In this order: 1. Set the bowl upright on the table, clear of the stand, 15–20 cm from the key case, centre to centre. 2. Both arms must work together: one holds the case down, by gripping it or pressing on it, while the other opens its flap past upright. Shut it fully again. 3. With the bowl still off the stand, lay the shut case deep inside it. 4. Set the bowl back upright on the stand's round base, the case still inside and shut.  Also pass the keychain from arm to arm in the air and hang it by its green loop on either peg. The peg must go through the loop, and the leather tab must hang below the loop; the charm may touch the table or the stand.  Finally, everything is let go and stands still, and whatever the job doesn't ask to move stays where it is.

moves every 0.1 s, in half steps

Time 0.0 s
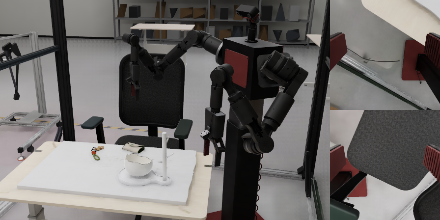C521 R455692795498600500468499595087e491660834 L547691590498600502464498593087e594664577

R502510477501506503500 L475504500499510504500
R498522457500514506500 L448508503500518506500
R501536424500522511500 L416512502500528511500e498470470
R502546405500528511500e517518451 L393516502499536515500e492466469
R505552391502528513500e520516443 L382518498497538514500
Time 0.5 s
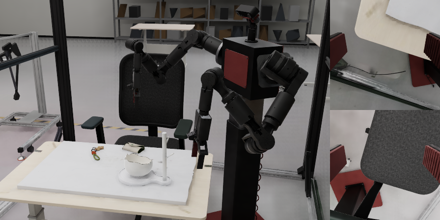C521 R456700778491600502487497599087e495664824 L529694590490599502489496599087e592660573

R505554389502528513500 L377518501499540515500
R507554384502528513500 L374518502498542516500
R507554386502530513500 L375518500498540516500
R507554384502530513500 L372518501498540516500
R507554384502530513500 L372518501500540517500
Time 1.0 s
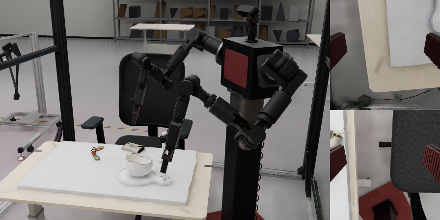C521 R457713749480598507518497598087e504667803 L497699591477597508530500595087e584654574

R507556384502530513500 L375518513500542517500
R507556386502530513500 L377518522500544517500
R508552395502528513500 L389518550500546517500
R507546403502524511500 L400518573500546517500
R504534429504516508500 L426516601500542517500
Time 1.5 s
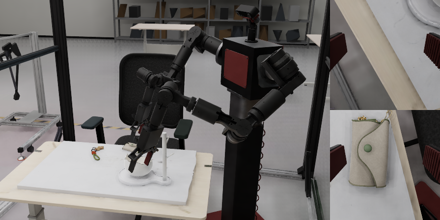C521 R459726722472595514544500590087e514663781 L469704602467593518566509575087e573650580

R502524452502512505500 L450516616501538515500
R499514478501506503500 L472516626500534513500
R497506497e485490501 L484514628500530511500
R496504505e480492510 L489512619500528511500
R494502506 L491512609500526511500
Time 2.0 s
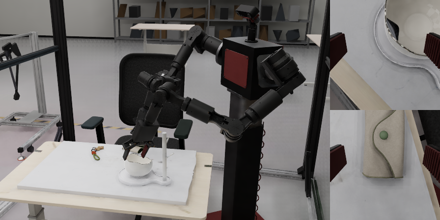C521 R460728716470594515547501588087e515659775 L463707632464589527583517552087e568653590

R494502506 L495508581500520506500
R495504507 L496506558501512504500
R497502503 L497504527501506503500
L497502508
hold
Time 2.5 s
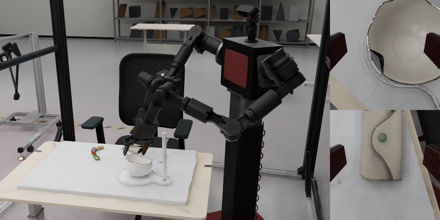C521 R459728717470594516547500588087e514659776 L462709642464589530587520545087e567655594

hold
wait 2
R495516502500500500495 L481508487500504500470
R490534503500500500495 L466514477500508500470
R490540505500500500492 L463530485500504500463
R490540505500500500495 L466542499500500500482
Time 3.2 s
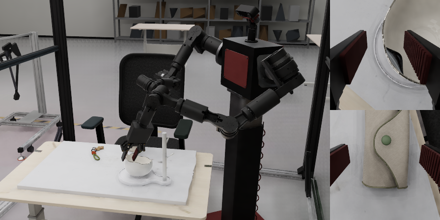C521 R457733716470594515547501588080e514659776 L456713639465588531589520542043e564652596

R492528504 L478550509501500498491
R497514503e488494504 L485548514
R499506502e486492504 L490534511502500501495
R497502501 L493520508
R498500499502500501471 L497510503
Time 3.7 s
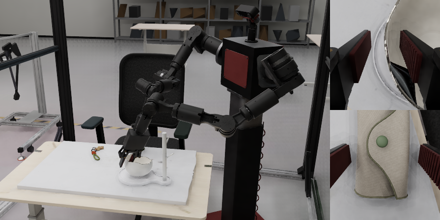C521 R457737718470594516547500588076e513660778 L453721642465588532589520541036e563653600

R498500499500500500471 L499506502
R500500500500500500478 L500502500500500500465
R500502500500500500491 L500500500500500500465
R500500500500500500491 L500500500500500500477
R500500500500500500491 L500500500500500500494
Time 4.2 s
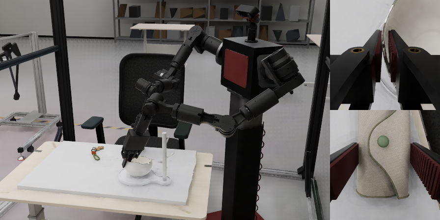C521 R456737718470594516547500588060e513659778 L453722642465588532589520541007e562653600

L500500500500500500494
L500500500500500500494
R505474498
R510450497
R538448482500482500490 L500474506
R566456470500462500490 L500448513
R590480462500448500490 L499454551500492500494
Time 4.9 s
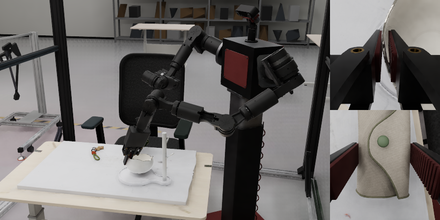C521 R465726713467594510530500595060e513661779 L453718644466589531588519543007e562652601

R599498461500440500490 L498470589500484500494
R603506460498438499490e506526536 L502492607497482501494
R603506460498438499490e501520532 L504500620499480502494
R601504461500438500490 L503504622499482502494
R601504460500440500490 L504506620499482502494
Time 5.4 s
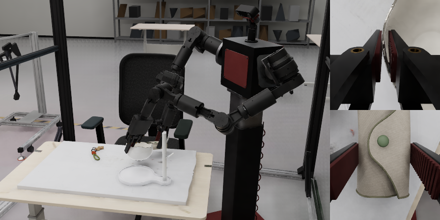C521 R492727702467594491474500597060e515667786 L453716670460589523578519560007e560655614

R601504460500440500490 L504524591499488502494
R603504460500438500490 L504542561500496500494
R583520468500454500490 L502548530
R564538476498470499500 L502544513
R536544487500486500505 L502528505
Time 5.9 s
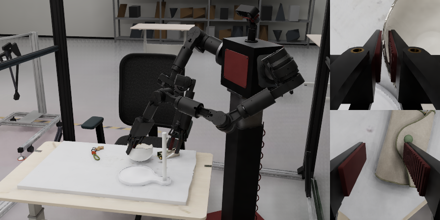C521 R512731693473593478438500578048e517668788 L454725681459589522575520563007e561657623

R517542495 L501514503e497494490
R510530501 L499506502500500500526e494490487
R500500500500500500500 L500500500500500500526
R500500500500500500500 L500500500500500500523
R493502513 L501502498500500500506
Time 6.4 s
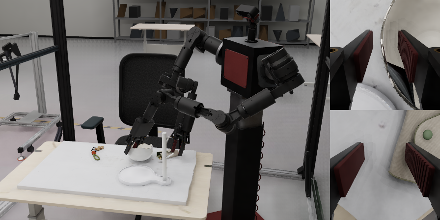C521 R514732692473593476436501577050e519669788 L454726683459588523576519563031e560656622

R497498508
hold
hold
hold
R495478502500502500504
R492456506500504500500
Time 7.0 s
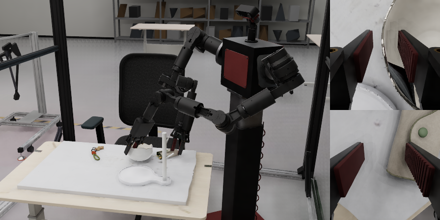C521 R514730694473594478438501578051e518669788 L454726683459588523576520563031e560656622

R476466521500514500521
R460480530502524501520
R456492533503524499528
R462494529503520499518
R478496515500512500511
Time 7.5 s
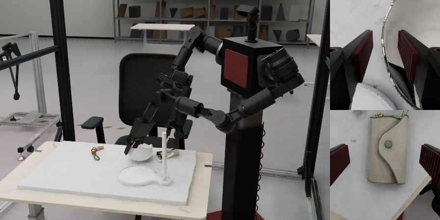C521 R505725699470594483452500588082e516668788 L454726683458588523576520563031e560656622

R494498504
Re491494501
Re492494499
hold
hold
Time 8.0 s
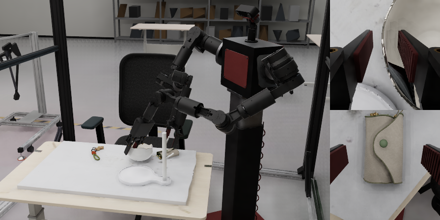C521 R505726701470594484453500588084e515668789 L454726683458588523576520563031e560656622

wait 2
R498518499
R494536498
R496546499500500500495
R496548499502502501495
R498534499502502501494
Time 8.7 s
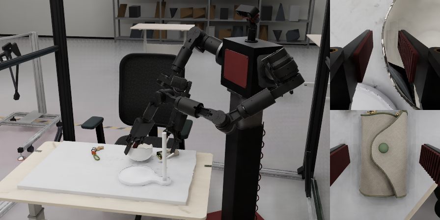C521 R503734699469594484454500589080e516669790 L454726683458588523576520563031e560656622

R499520502
R500510500
R500504500
R500502500500500500472
R500502500500500500472
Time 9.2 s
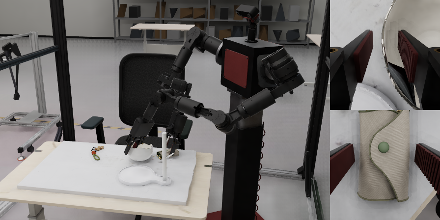C521 R503736699469594484454500589065e517669790 L454726683458588523576520563031e560656622

R500500500500500500479e489494502
R500500500500500500491e489494502
R502502501501498498491
R500500500500500500491
hold
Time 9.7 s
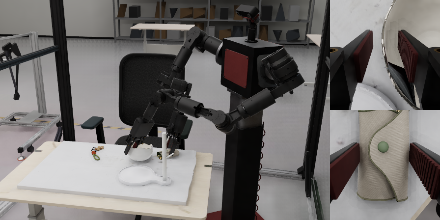C521 R503736699470594484454500589059e516669790 L454726683458588523576520563031e560656622

hold
hold
hold
R510484495500496500490
R519466488500490500490
R536478477500476500490
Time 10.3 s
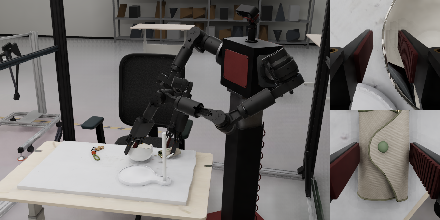C521 R506733698470594483449499586059e515668790 L454726683458588523576520563031e560656622

R547496468498466499490
R536516477498478499490 L508476496
R519528490500492500490 L515452493
R508522496 L529430489503492497500e496488464
R503510499 L543418488506486494500e498490463
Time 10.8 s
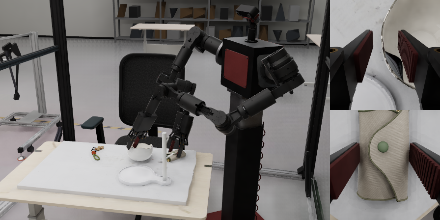C521 R512736694473594479438500578059e516668789 L459715682459589523573517566031e560656618

R500502500500500500519 L558438493515470488500
R501500498500500500519 L568462505523454483500
R501500498500500500517 L576482508524452479500
R500500500500500500506e489492500 L575486510524452479500
R504478501e484488497 L575498510524452479500
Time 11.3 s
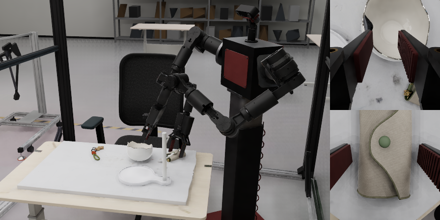C521 R513737695474594479438500578077e516668789 L475707682464590524539491592031e565661616

R504456506 L576506512524452479500
R510450501494500506482 L577518510524452479500e544538496
R515458501490500511482 L575526510524452479500e548538491
R521476501485500518466 L576530508524452479500
R521488501481500523482 L578532508524452479500
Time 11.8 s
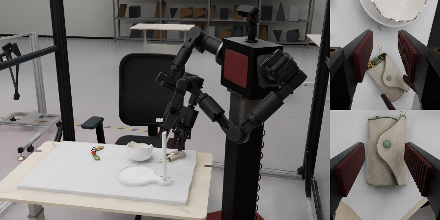C521 R515727695464589472439500579043e515668790 L494711684469590530489466593031e578672617

R525496502483498524470 L577532510524452479496
R523494502483498524481 L577532510524452479500e568536492
R523496500484498522475 L573530511524454481500e565530483
R522498499484498520490 L568528507521458482500
R515506501492498512490e497500503 L544528507520474492500
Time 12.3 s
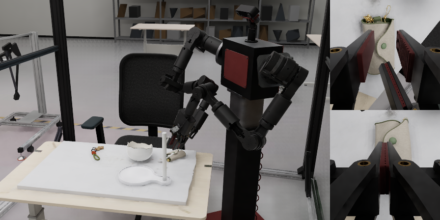C521 R520726695448576460439500579000e518672794 L511718686470588536448453571027e595681616

R508516501496498505500e491494501 L524526511518490504500e570518463
R500512500 L511518504509496503500e539506463
L508510494
hold
hold
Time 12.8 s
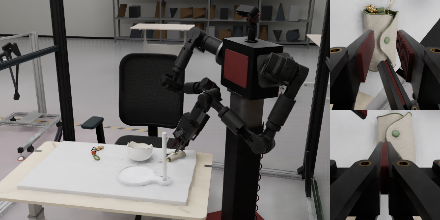C521 R521728695448575459438500578000e518671795 L513721686467586540446448567027e604683612

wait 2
R502508501 L506514508510500508500
R502516501 L509528516520500516500
R501518503 L516540514519498513500
R499514502 L512540515516498510500e571500468
R500512500 L504530514509498505500e528494470
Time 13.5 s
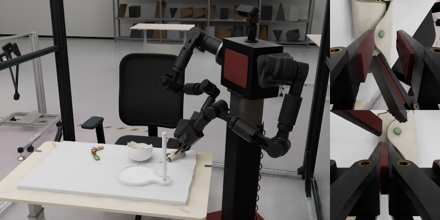C521 R521730695448574458438501578000e518672795 L514727692458575552453434558027e619685609

R500510500 L497526508
R500506500e491494497 L492512512
Re489492494 L489504513
L487494512
L486486516e469494491
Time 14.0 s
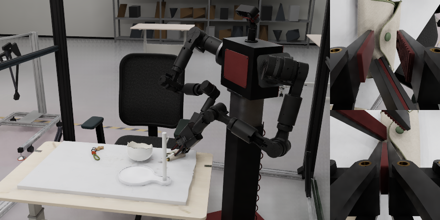C521 R520731695447574458438500579000e517671795 L512729694458575551452434558027e617684608

L484480520e464492489
L484480520
L482482521495502496500
L482484521490502492500
L478486526483502488500
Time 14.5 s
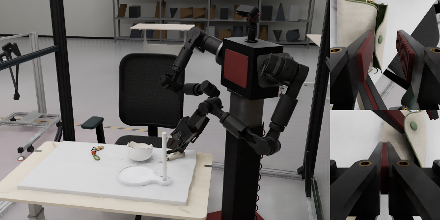C521 R520731695447574458438500578000e517671795 L508726698462580547450439561027e604682611

L477490528478500484500e382466533
Re491492495 L477492530476502483500e375454536
Re489492494 L476496525474504484500
L477502524474500482500
L477502528476500483500
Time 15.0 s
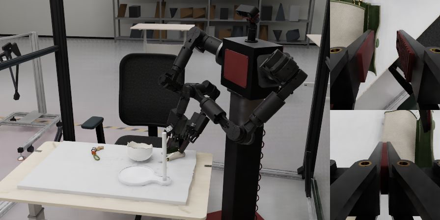C521 R521731695448574458438500578000e516670794 L504727704477593528441463572027e577671624

L480508527477502481500e403424557
L481512525475502481500e407414558
L479512516478500486500
L484508516481500487500
L492504510490500492500e471458534
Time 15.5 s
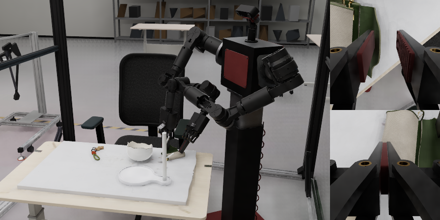C521 R521731695448574458438500578000e516670794 L500730709491599511437486577027e560656638

L496498505e485478505
hold
hold
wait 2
L511510487
L522518474
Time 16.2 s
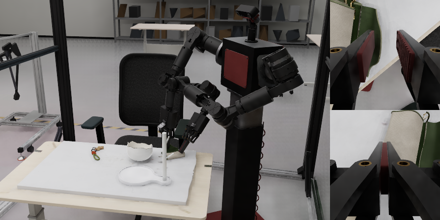C521 R521731695448574458438500578000e516670794 L501730709491599511438486577027e559654638

L527508467
L527492465e497502448
L525482466e492494446
L524480462
L526490463
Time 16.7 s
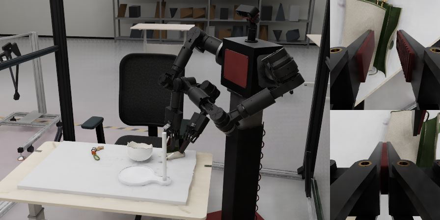C521 R521731695448574458438501578000e516670794 L508728701491599511438486577027e560656627

L529498461
Re491492495 L529510461
Re491492495 L527518465
L519520477e509506469
L512518485e504500478
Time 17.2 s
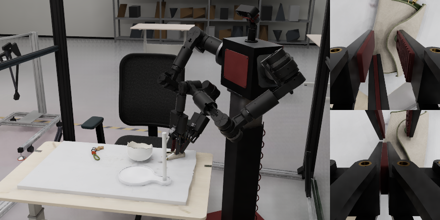C521 R521731695448574458438501578000e515669793 L514730693491599511438486577027e564660619

L505516491
L502514494
L501508498
L503504499
R500482500500498500515 L507482492
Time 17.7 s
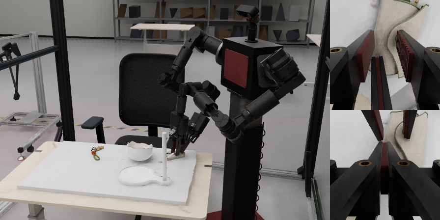C521 R521731695448574458438501578000e515669793 L514731693491599511438486577027e564660616

R500464500500498500515 L512458485500502500500
R489462500500500500539 L520450469495522507506
R482466498500500500529 L522450457491540514506
R475474498500500500540 L523456447490548518513
R472480496500502500528 L524460445489552519510
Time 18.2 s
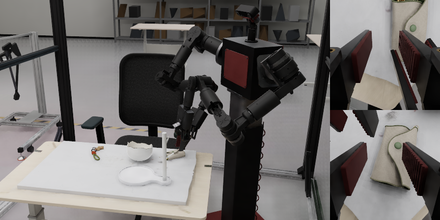C521 R518724695448575458437500578050e511666792 L519720684484598509465486592036e565657607

R472484496500502500540e475480498 L523464447490548518514
R473484497500500500528e473480499 L521468452490544516509
R482490498499498502518 L515476463493532513509
R494496500500500500506 L512484472495520509505e518506474
L505492485496510505500e513510492
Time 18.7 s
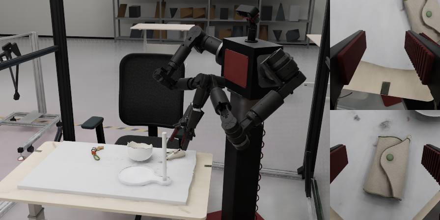C521 R513722695448575459438500578084e508664792 L524714674476597507495491600048e568655596

L504500495
hold
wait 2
R497520501500508500500
R496540505499516502500
R497552508500520500495
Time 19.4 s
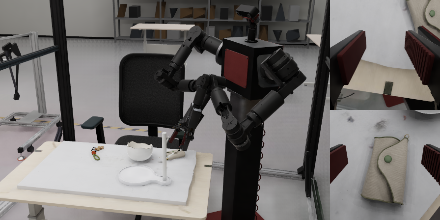C521 R511726695444574462444500583084e511665791 L524714673475597507496492600048e568656596

R500554506500520500495
R498544506500518500494
R501536504500514500500
R501520503500508500500
R502510501
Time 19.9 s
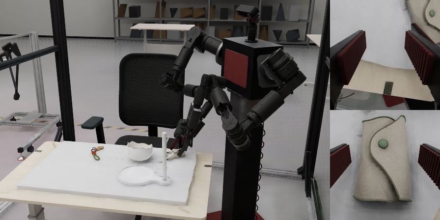C521 R511735696440574469454500589079e518669789 L524714673475597507496492600048e568656596

R500504500500500500471
R500502500500500500471
R500502500500500500478
R500500500500500500491
R500500500501500498491
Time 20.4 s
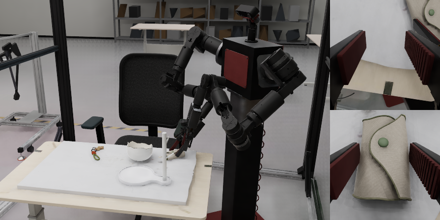C521 R511735696440574469454500589059e518669789 L524714673475597507496492600048e568656596

R500500500501500498491
hold
hold
hold
R496472501
R491446501
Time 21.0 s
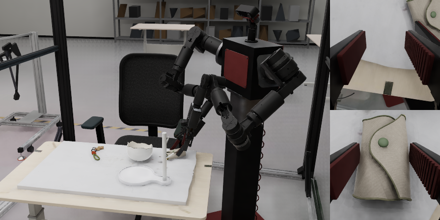C521 R512733697441575470454500589059e516668790 L524714673475597507496492600048e568656596

R481420510501496498490
R472402513503490499490
R436408520506470494490
R407416522511452487490
R377426529510456489490
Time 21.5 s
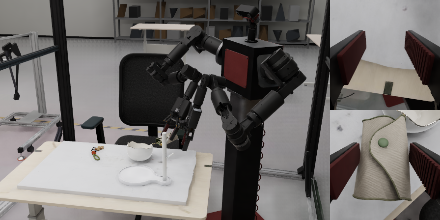C521 R499712701456581462432497573059e496656800 L524714673475597507496492600048e568656596

R374434527508464490490
R377472529510462489490
R383502531511458487490
R409530504519470483490
R437546473526482482490
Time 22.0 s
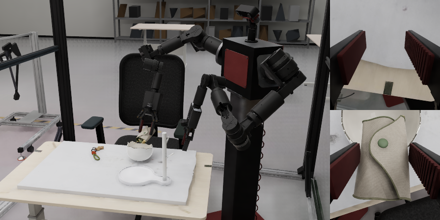C521 R473711705479590463410498544059e480639818 L524714673475597507496492600048e568656596

R465542443526490482490
R472536435525500483490
R485540448514502490490
R493544461
R497544480492500504490
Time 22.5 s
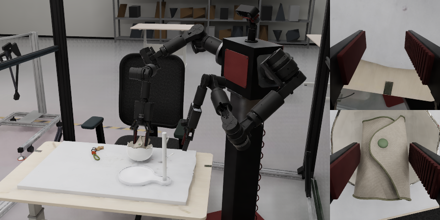C521 R467721692488595473409500542059e484639798 L524714673475597507496492600048e568656596

R498542493487500506490
R502536501477500511490
R499530504467500516490
R501524509471498515490
R502518511479498512490
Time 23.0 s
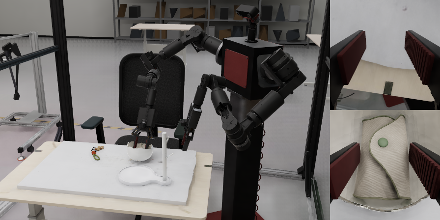C521 R467728691478585452409500542059e485648814 L524714673475597507496492600048e568656596

R502510507487500506490
R500506506e509516518
R499502504500500500514e507512505
R499502502500500500512
R499502502500500500510
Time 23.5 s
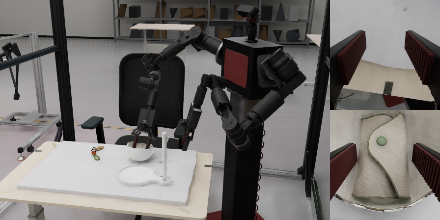C521 R467729692477583449409500542068e486651819 L524714673475597507496492600048e568656596

hold
hold
hold
R504478506
R507458515
R509436522
